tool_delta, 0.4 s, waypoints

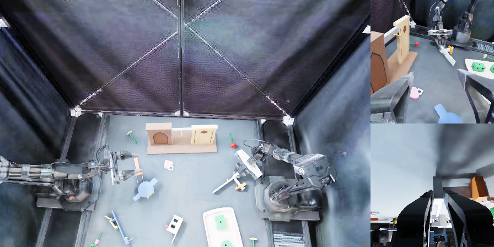R 262 1234 332, -44 85 -30, 57 0 -82, 11. L -190 1030 325, 96 15 22, 25 -18 -95, 62. Camera 1267, 1 90 44, 100 -1 0

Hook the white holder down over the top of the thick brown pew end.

R420462417525506452489 L500500500500500500500
